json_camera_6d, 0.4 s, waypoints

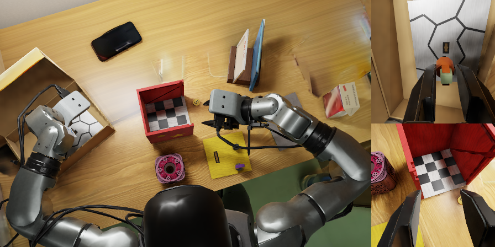R 49 -23 831, -78 4 63, 11 -98 19, 37. L -293 14 877, -5 10 99, 72 70 -3, 17. Camera 942, 0 -19 -98
{"right": {"position": [0.049, -0.023, 0.831], "rotation": [-0.623, -0.216, -0.752, 0.106, -0.975, 0.193], "gripper": 0.037}, "left": {"position": [-0.293, 0.014, 0.877], "rotation": [0.697, -0.710, 0.103, 0.715, 0.698, -0.031], "gripper": 0.017}}

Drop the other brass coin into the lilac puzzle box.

{"right": {"position": [0.043, -0.056, 0.932], "rotation": [-0.602, -0.376, -0.705, 0.357, -0.916, 0.184], "gripper": 0.038}, "left": {"position": [-0.293, 0.014, 0.877], "rotation": [0.697, -0.710, 0.104, 0.715, 0.698, -0.030], "gripper": 0.000}}
